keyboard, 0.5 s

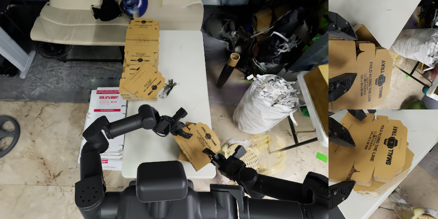R 265 1096 175, -29 86 41, 60 50 -63, 76. L 153 1093 326, 67 74 7, 44 -31 -84, 75. Camera 1241, 1 92 39, 100 -1 0

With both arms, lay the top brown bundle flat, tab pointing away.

R> a40 r1 w26 k1 q7 x6 L> a55 w14 q7 x5
